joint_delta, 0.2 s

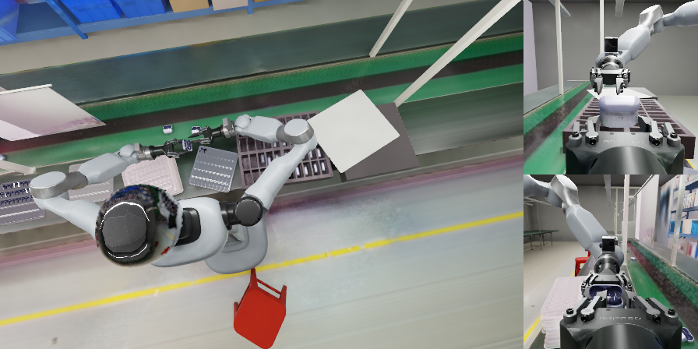R joints -154 -44 83 94 81 28 -40, 436 26 247, 0 99 -16, 100 0 0, 27. L joints 161 34 -79 -88 -86 -41 53, 420 51 209, 0 -100 -5, -100 0 0, 58. Camera -56 -256 1221, 24 -5 -97, -19 -98 0

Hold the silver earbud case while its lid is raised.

R492496498495495507503502 L500500500500500500500489
